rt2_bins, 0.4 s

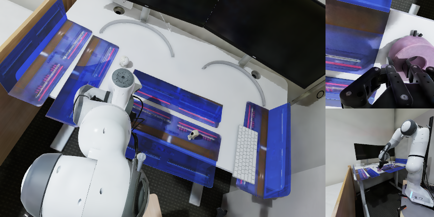R 499 -143 32, 25 -6 -97, 21 98 0, 23. Camera -10 -4 994, 42 -31 -85, -14 -95 28

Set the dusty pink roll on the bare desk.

0 128 128 128 128 127 128 132
